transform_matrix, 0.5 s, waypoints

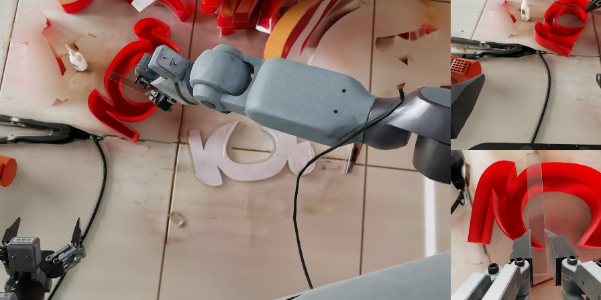R 524 118 106, 34 42 -84, 78 -63 0, 15. L 300 335 230, 78 -22 -58, -27 -96 -1, 101. Camera 126 68 1202, 21 -6 -98, -26 -96 0
right matrix: 0.534 0.776 0.335 0.524 0.654 -0.631 0.417 0.118 0.535 -0.004 -0.845 0.106; gripper: 0.015
left matrix: 0.558 -0.271 0.784 0.300 -0.165 -0.963 -0.215 0.335 0.813 -0.009 -0.582 0.230; gripper: 0.101

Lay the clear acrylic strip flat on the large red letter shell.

right matrix: 0.534 0.777 0.333 0.526 0.658 -0.630 0.414 0.127 0.531 -0.002 -0.847 0.068; gripper: 0.000
